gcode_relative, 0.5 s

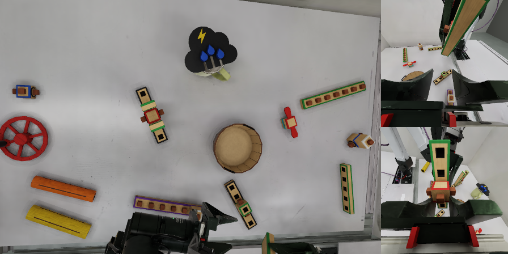R 177 -39 272, 23 97 -11, 94 -19 27, 31. L 211 41 238, -16 -99 6, -99 16 2, 50. Camera 449 208 702, -5 -17 -98, 4 -99 16

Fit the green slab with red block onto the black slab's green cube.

T1 G91 G1 X-0.1 Y-0.5 Z-0.3 A-0.2 B0.1 C0.0 S19.4
T2 G91 G1 X-8.8 Y-11.6 Z11.9 A-3.2 B-13.4 C0.3 S51.8
